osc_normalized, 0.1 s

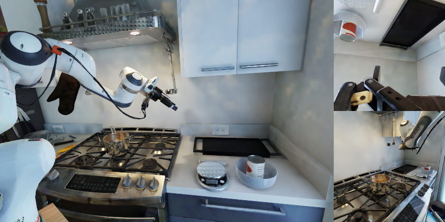R 728 -36 345, 52 -57 -64, 73 68 -2, 88. Camera -2 -563 566, 75 61 -25, 61 -79 -7

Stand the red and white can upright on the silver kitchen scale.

[-0.022, 0.260, -0.108, 0.003, 0.052, 0.147, -1.00]
